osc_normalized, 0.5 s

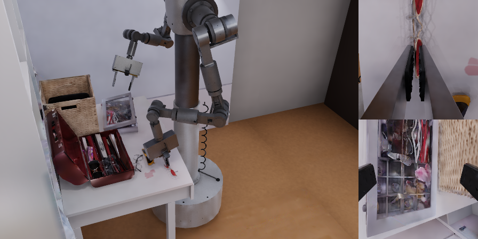R 352 -202 207, 40 35 -85, 91 -5 41, 94. L 219 368 38, -20 -1 -98, 95 22 -20, 5. Base. Camera 555 1777 1303, -23 -79 -56, -96 28 0

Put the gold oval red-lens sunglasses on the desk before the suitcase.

[0.000, 0.000, 0.000, 0.000, 0.000, 0.000, -1.00, -0.001, 0.001, -0.049, 0.000, 0.000, 0.000, 0.50, 0.000, 0.000, 0.000]
